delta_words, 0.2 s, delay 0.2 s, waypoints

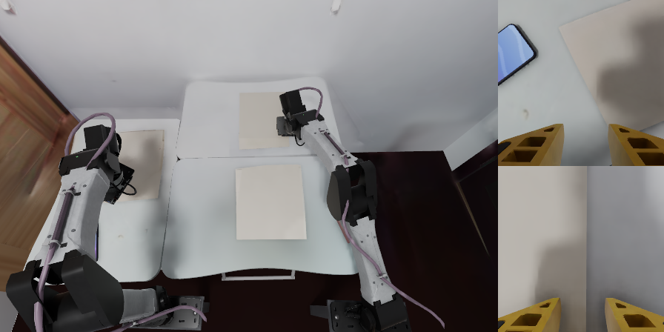R 136 783 575, -1 83 56, 100 0 2, 29. L -383 657 279, -40 90 16, 36 0 93, 30. Camera 802, -1 88 47, 100 1 0

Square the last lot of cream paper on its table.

R right 1 up 30 near 8 tipaway 0 open 1 L left 1 down 1 tipaway 0 open 1
